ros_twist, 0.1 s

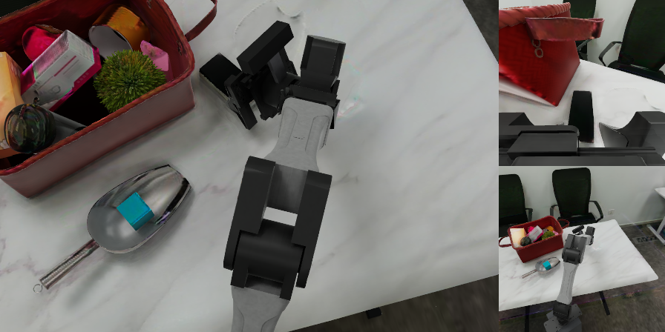R 426 -331 25, 85 21 -48, 22 -97 -4, 72. Camera 1 -33 959, 31 -22 -93, -58 -81 0

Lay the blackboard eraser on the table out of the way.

twist: {linear: {x: -0.004, y: -0.001, z: 0.000}, angular: {x: -0.02, y: 0.00, z: -0.01}}
gripper: {position: 0.073}
